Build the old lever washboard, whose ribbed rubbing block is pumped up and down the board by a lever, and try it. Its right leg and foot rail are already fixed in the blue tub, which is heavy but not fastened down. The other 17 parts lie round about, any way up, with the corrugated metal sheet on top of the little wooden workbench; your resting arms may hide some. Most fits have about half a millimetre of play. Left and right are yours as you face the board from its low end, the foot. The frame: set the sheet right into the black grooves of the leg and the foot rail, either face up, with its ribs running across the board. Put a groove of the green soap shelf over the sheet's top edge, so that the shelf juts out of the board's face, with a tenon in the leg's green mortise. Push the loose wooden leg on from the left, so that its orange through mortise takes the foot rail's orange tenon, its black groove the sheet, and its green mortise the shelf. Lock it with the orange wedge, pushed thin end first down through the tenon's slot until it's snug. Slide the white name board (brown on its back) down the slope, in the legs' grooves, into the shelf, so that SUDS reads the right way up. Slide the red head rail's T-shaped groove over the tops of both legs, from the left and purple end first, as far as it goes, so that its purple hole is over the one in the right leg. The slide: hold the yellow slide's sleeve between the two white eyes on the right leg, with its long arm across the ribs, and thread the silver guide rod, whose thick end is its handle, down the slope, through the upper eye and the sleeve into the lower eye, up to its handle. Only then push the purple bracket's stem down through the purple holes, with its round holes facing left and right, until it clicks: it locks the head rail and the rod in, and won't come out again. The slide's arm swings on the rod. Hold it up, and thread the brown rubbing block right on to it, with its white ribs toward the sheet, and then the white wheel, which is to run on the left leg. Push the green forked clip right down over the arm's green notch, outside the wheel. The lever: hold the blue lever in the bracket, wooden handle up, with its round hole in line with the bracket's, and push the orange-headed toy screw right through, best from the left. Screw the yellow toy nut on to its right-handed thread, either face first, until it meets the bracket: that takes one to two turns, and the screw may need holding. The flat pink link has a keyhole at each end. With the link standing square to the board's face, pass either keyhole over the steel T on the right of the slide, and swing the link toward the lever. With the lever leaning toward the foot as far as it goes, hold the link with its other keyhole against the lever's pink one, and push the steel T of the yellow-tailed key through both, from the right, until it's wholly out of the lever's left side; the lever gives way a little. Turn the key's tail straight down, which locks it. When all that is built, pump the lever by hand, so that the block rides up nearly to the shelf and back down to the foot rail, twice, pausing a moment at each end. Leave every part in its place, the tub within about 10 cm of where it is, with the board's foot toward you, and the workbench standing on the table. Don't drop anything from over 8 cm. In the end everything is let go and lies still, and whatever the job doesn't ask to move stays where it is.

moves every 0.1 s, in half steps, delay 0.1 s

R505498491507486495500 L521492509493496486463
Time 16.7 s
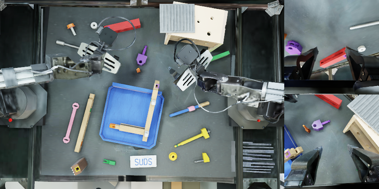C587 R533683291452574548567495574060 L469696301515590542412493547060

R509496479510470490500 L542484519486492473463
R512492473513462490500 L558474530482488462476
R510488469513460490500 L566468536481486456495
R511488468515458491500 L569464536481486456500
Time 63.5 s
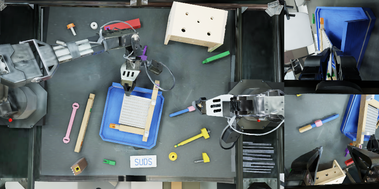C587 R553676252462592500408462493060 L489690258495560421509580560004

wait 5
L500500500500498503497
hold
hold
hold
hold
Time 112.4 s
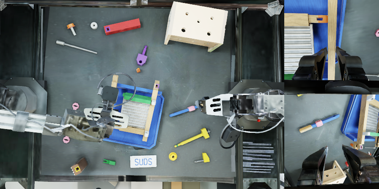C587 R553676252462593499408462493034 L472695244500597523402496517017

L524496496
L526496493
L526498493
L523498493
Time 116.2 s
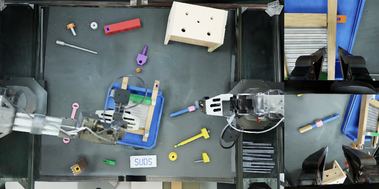C587 R553676252462593499408462493034 L481695242500597523402496517025

L501496498
L501496498
L501496498
L501496498
L501494498
L500496497
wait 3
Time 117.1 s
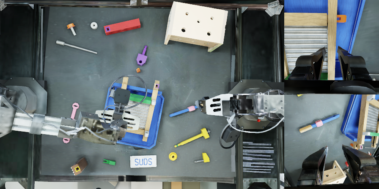C587 R553676252462593499408462493034 L481695242500597523402496517025

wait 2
L500500500494502501500
L502502501487502500500
L502502501482504500500
L499504507482502500500
L502502507487500500500
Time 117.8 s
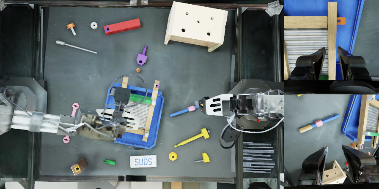C587 R553676252462593499408462493034 L481695241501599514402498519025

L501502506494500501500
hold
hold
hold
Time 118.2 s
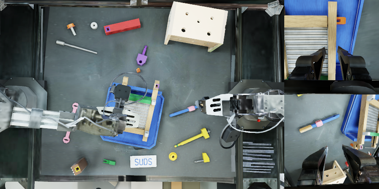C587 R553676252462593499408462493034 L481695241501599512402498519025

L500500503500500500476
L500500503500500500476
L500502503500500500484
L500502500500500500484
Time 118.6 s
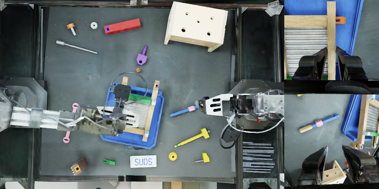C587 R553676252462593499408462493034 L481695242501599512402498519017

L500500500500500500484
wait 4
L500500500500500500514
L500500500500500500508
L500500500500500500506
hold
hold
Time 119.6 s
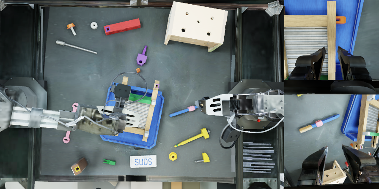C587 R553676252462593499408462493034 L481695242501599512402498519025

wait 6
R472472516497514503488 L495466496503502500500
R444446534493530505488 L492432494507502498500
R424430546491542505492 L485404496516508493500
R419430552491546505500 L479396494524512486500
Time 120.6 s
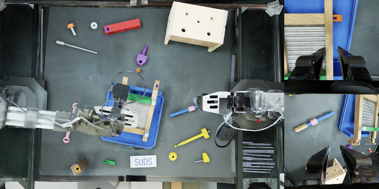C587 R546670257461592501408461507022 L479688242501599516402497521025

R422440548490542502500 L473404498531512484500
R428448547489540501500 L470410502535512482500
R445462535492528501500 L473438504529510487500
R447470534492530501500 L472440506530510488500
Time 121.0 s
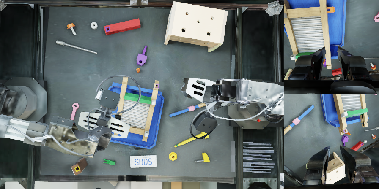C587 R535663264462593505412463530022 L475672242512594533404502529025

R441472534490532500500 L468436507533510488500
R450476529493528499500 L472446506529510490500
R449480534491528498500 L472442503529510490500
R444486534490532497500 L470436509533510488500
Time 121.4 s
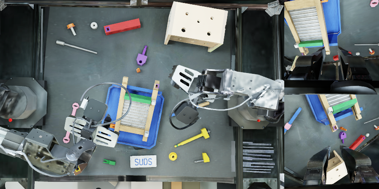C587 R527661269466594506418467547022 L470662243520586547407503535025

R452488530491526498500 L474444507527508489500
R453496529491528495500 L473442504530510488500
R450500529489532494500 L471434507533510488500
R459500525491526495500 L475446505529508490500
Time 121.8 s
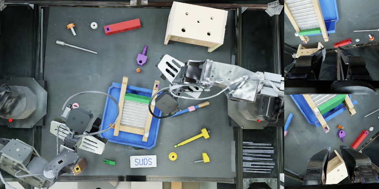C587 R518662274472596506426475563022 L465651244529575560409502542025

R460508527491526495500 L473442504530510488500
R455516530491530492500 L471436507534510487500
R461512525492526494500 L477444507530508488500
R461520525494528492500 L489470501518506494500
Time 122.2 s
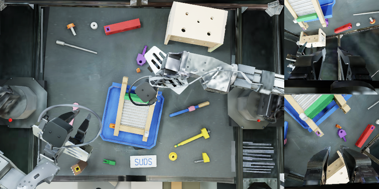C587 R512668279479598504436483575022 L460640245539562569412501548025

R456530526492532491500 L497492500507502498500
R465522521494524492500 L502500501
R467526522494524492500
R467530522494524492500
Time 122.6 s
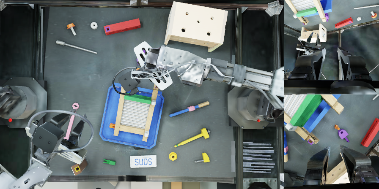C587 R506675282488599502448492585022 L460639245540560570413502549025

R468532520495524493500
R475526518498520493500
R479518514498516496500
R483512512498512496500
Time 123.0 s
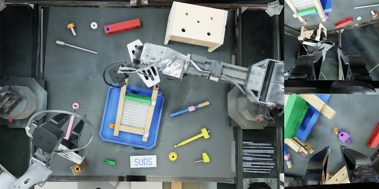C587 R503684284496600500458498591022 L460638245540559570413501549025

R483504512498510499500
R486498511500510500500
R487494510500508503500
R488492508500508503500
